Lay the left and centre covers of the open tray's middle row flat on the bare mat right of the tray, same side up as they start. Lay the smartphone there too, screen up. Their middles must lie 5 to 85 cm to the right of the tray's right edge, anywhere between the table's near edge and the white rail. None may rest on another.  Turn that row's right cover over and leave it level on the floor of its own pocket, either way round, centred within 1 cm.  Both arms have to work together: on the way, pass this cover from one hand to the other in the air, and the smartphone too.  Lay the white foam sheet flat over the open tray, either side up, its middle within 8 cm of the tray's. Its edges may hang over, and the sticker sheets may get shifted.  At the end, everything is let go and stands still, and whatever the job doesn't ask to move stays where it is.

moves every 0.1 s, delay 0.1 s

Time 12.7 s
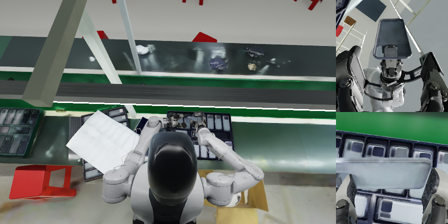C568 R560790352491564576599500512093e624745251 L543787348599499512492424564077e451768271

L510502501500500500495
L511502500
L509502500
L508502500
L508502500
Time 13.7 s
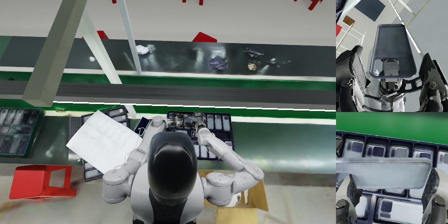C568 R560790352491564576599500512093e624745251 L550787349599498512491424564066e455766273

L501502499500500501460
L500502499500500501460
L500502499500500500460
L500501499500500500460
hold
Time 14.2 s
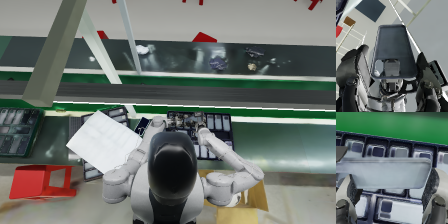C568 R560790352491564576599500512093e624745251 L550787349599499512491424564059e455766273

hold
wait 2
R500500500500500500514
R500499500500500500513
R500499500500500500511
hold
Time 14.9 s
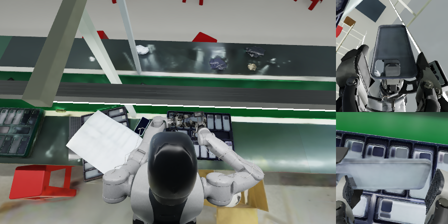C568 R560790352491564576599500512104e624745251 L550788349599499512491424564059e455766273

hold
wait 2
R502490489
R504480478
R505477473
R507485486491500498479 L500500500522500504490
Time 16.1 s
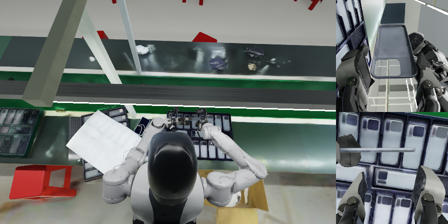C568 R565782344493584554599500512065e626739256 L551788349599498511498400500059e452765275

R507491514483501498479 L500502500548500509490
R507493514483501497490e492468537 L500501500549500508490
R506495512484500497487e495455535 L500500500545501507490
R511494514488501496491 L500502499536501507490
R509495513491501497495 L499501500529500506490
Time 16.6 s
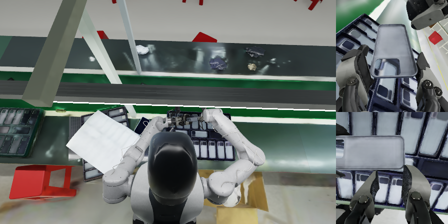C568 R568780347496597522599502512031e621729274 L551788349599498510507439421059e449764278

R504497508495500498500 L500499500516500503490
R504497507495500498492 L500499500515500502490e490494509
R504499505492500499492e491476515 L500499501521500503490e487492512
R506498507491501498495 L499502498524502506490
R506497509492501497500 L500501499525501505490
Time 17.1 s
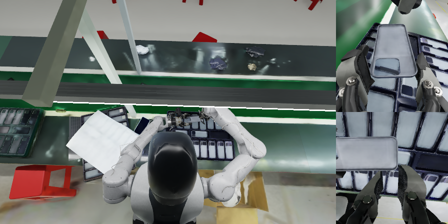C568 R570779350498600505599502512019e618717282 L550789349599500511510481402059e444762281

R503498506495500498500 L500500500516500502490
R502499504 L500500499504501501490
Re499493501
Re500494501 L499500502
R502499502 L499500502
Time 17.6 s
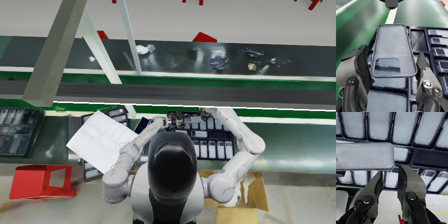C568 R571779351499600499599501512019e615711286 L551789349600500510510499400059e443761283

R501499502
hold
hold
hold
R500508500
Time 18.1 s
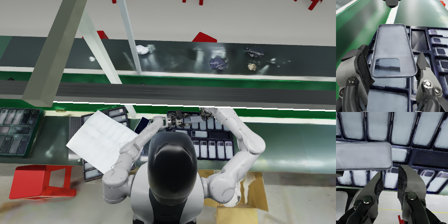C568 R572779352500600499599500512019e615710287 L550789350600500510510499400059e443761283

R501514501
R501517499
R501514499e499494501
R501511499e499490502
R503507501
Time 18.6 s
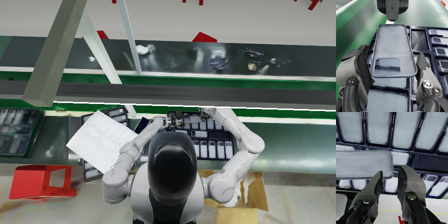C568 R572785352499600499599501512019e614711287 L550789350600500510510499400059e443761283

R502504501500499500500
R500505500
R500507500e498493502
R500508499e498491502
R502504501
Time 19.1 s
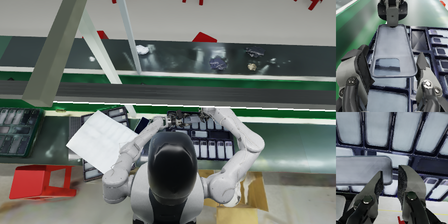C568 R572788352499600499599502513019e614709287 L550789350600500510510499400059e443761283

R502502501501500499481
R501501500500500499481 L500498500
R501501499500500500492
hold
hold
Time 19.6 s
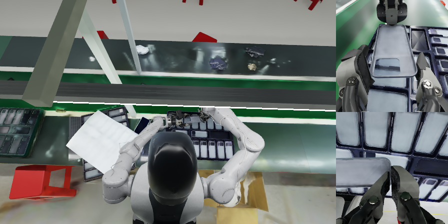C568 R572789352499600499599501513001e613708288 L550789349600501510510499400059e443761283

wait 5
L500500500500500500522
L500500500500500500522
L500501500500500500518
L500503500
L500503500
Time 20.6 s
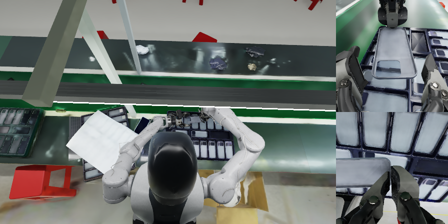C568 R573789352499600499599501513001e614708287 L550788350599499510510499401079e442761283

L501502499
hold
L486501497
L471500495
L466502496
R512505495500501500500 L470502496499496502500
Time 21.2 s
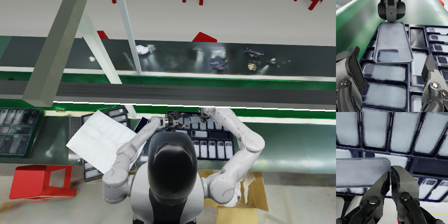C568 R573789352499600499599501513001e614708287 L543789349600500509509499400080e437762281

R526510490500502500500e513496487 L472502495497494503500
R533513487499503499500e517496483 L472502494497494503500e466501484
R534512487500503499500 L474503495497493505500e466499484
R533512488501503500500 L476505492496492508500
R533513487500504500500 L478503492495492506500
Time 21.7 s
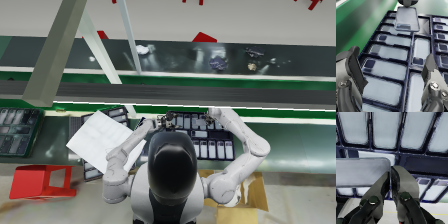C568 R585794347500600500600500509001e620708281 L530791348597510521521497402080e421763274

R533513486499503500500 L477502493495492506500
R533513486499503500500 L476503494495491506500
R533514486500503500500 L477502493496491506500
R532514486500503500500 L477503493496491506500
R533514485499504500500 L477502493495491506500
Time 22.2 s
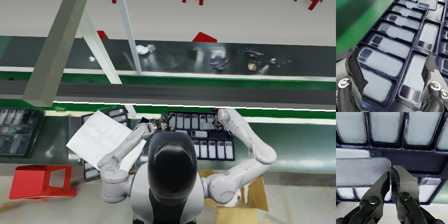C568 R600800340499600500600501505001e626710271 L518793346591524535537493407080e410763263

R533513486499503500500 L477503494495491506500
R534513486500503499500 L477503494496492506500
R533514486500504499500 L477504495496492507500
R530513487499504500500 L479504496496492506500
R521508491 L487501496497495503500e496500488
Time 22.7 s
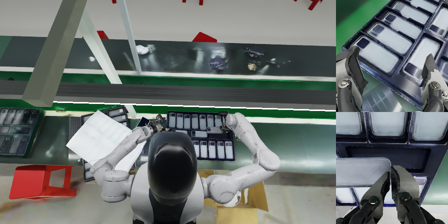C568 R615807333499600500600501500001e630711263 L506795344580538546553492415080e402761256

R517507493 L489502497497496503500e498501490
R516507494500501500500 L489502498498495503500
R517507493 L490502498498496503500
R514505494500502499500 L491503498498497503500
R511504495 L492501500499497502500
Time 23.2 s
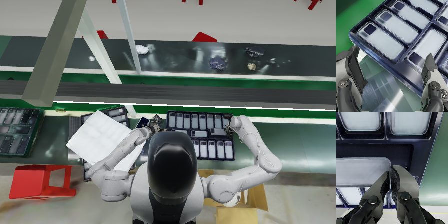C568 R623810330499600499600501498001e631712260 L500796343574544550559492420080e400761252

R509504496 L494501499
R508504496 L495501499499498501500
R507503496 L495501499
R507503497 L496500499499498501500
R507503497500501500500 L495501499
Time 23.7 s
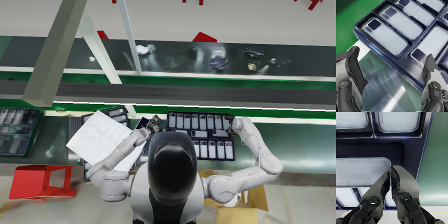C568 R627811328500600499600500496001e632713259 L497797343571547552563493422080e399760251

R506502497 L496500499499499501500
R504501498 L497501500
R502501499
hold
hold
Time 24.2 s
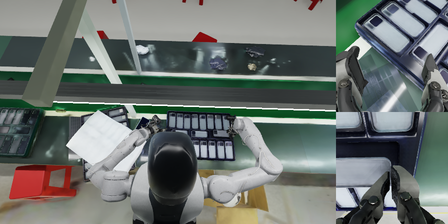C568 R628812328500600499600500496001e632713258 L496797343569549553564493423080e399760251

hold
R500503499
R500506499
R500507499
R500506500
R500506500
R500506500
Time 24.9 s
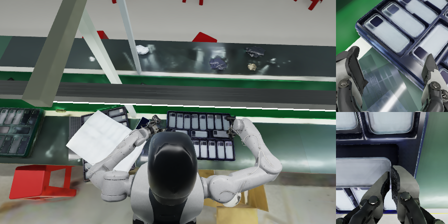C568 R629814327500600499600500495001e632713259 L496797343569549553564493423080e399760251

R499507499
R499507500
R499506500
R499506500
R499507500
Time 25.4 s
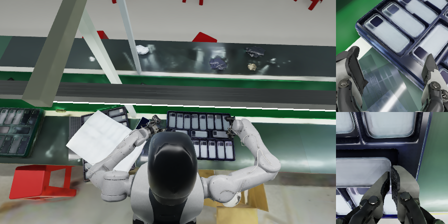C568 R629817327500600499600500495001e631714260 L496797343569549553564493423080e399760251

R500507499
R500507500
R499507500
R499506500
R499504500
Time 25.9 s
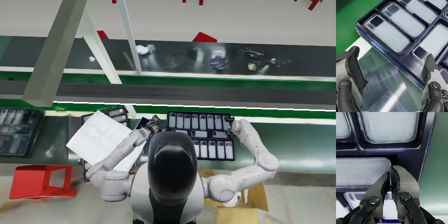C568 R629821327500600500600500495001e631715261 L496797343569549553564493423080e399760251

R499503500
R499503500
R500503500
R500503500
R499503500
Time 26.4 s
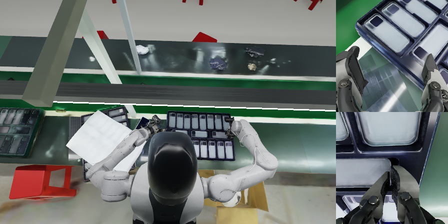C568 R629822327500600499600500495001e630715262 L496797343569549553564493423080e399760251

R499503500
R500500500
hold
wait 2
R500499500500500500514
R500499500500500500510
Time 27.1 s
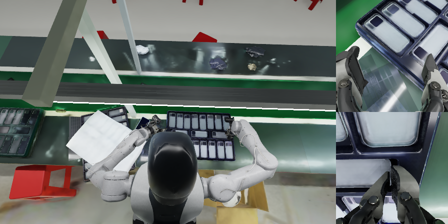C568 R629823327500600499600500495002e630716262 L496797343569549553564493423080e399760251

R500500500500500500506
hold
hold
hold
R501493499
R501485499
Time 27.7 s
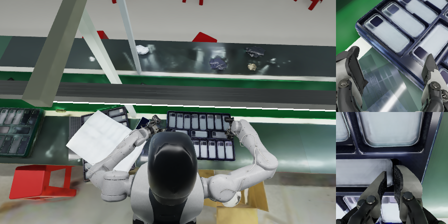C568 R629822327499600499600501495009e630715262 L496797343569549553564493423080e399760251

R500474501500500500505
R499467503501500500505
R485478504
R470492503
R463498501
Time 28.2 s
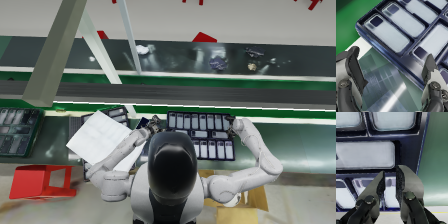C568 R626813327500600499600500494013e632713258 L496797343569549553564493423080e399760251

R462498503
R461498503
R461499502
R462500501e495508509
R462500501e495509510
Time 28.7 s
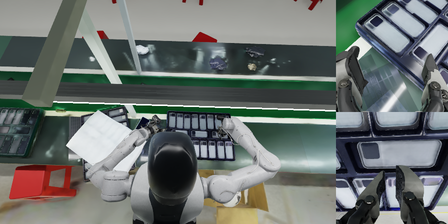C568 R608812329500600500600500494013e630713262 L496797343569549553564493423080e399760251

R464501499
R476500499
R481499500
R481500501
R480500500
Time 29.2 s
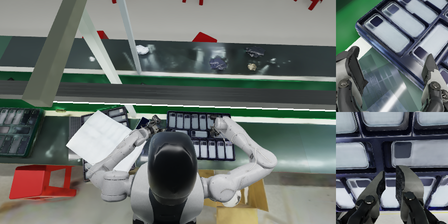C568 R596812329500600499600500494013e629715266 L496797343569549553564493423080e399760251

R484499500
R487499500
R490500501
R491500501
R491499500
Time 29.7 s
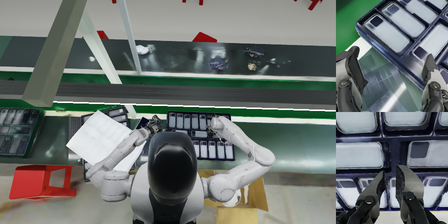C568 R590812329500600499600500495013e627716269 L496797343569549553564493423080e399760251

R490499500
R491500500
R494500500
R496499500
R497499501
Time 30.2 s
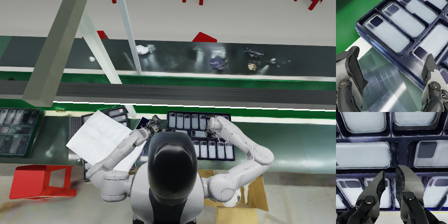C568 R587812329500600499600500495013e626716270 L496797343569549553564493423080e399760251

R498499501
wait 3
R499502500
R498505500
R499507500
R499507500
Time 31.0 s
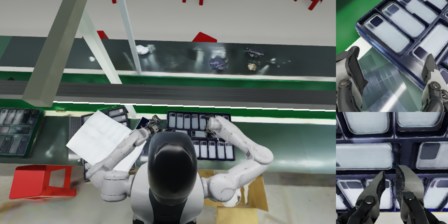C568 R586813330500600500600500495013e626717271 L496797343569549553564493423080e399760251

R499507500
R499506500
R500507500
R500507500
R500507499
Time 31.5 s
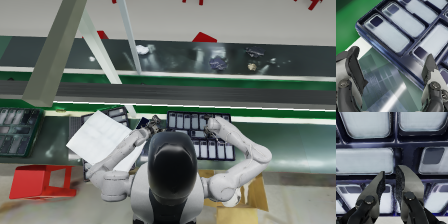C568 R585816330500600500600500495013e625718272 L496797343569549553564493423080e399760251

R500507499
R500507500
R500507500
R500507500
R501508499
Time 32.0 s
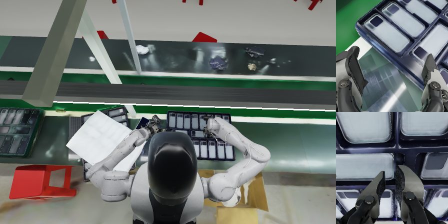C568 R585819330500600500600500495013e625719273 L496797343569549553564493423080e399760251

R501507499
R501505499
R500504499
R500504499
R501504499
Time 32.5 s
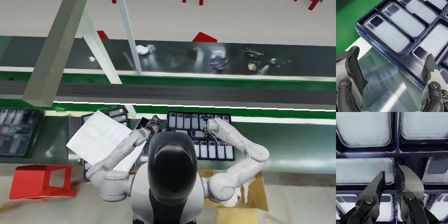C568 R585822330500600500600500495013e624720273 L496797343569549553564493423080e399760251

R501504500
R501504500
R500504499
R501504499
R500500500
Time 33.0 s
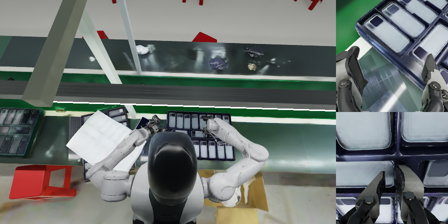C568 R585823330500600500600500495013e624721273 L496797343569549553564493423080e399760251

hold
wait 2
R500501500500500500487
R500501500500500500487
R501501500500500500495
hold
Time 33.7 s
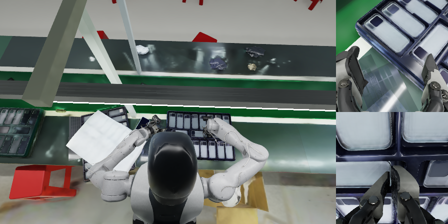C568 R585823330499600500600501495001e624720273 L496797343569549553564493423080e399760251

R501494500
R501486499
R500475500
R500469502
R500479503
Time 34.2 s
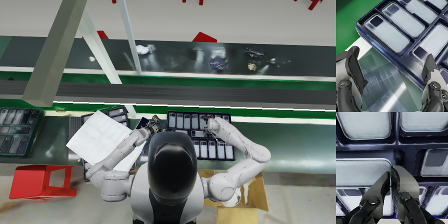C568 R585817329500600499600500495001e625718272 L496797343569549553564493423080e399760251

R500491503
R500498500
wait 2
R513499493 L487504499498496503500
R526499486 L475508499497493505500
R532500483 L473508499496493506500
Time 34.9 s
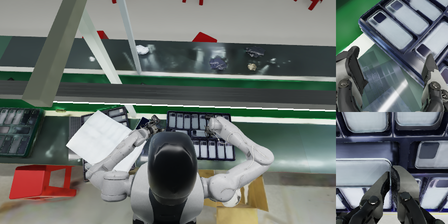C568 R588813328499600500600501496001e627716268 L493798343566552555567493426080e398759250

R531500483 L471510500496492506508
R532500482 L469510501497492506508
R531500482 L470512500496493506505
R531500482 L470513502496493506505
R532500482 L469514504496492506500
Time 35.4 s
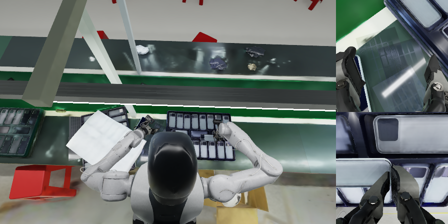C568 R603813319499600500600501496001e633714255 L477804344551562559577497436088e393756247

R531500483 L469514504496492506500e500500494
R531500483500500500500 L469514504496493506505e500501494
R532500482 L468515504496492506505
R531501482 L469514504497492506500
R532501483 L469514504497492506505
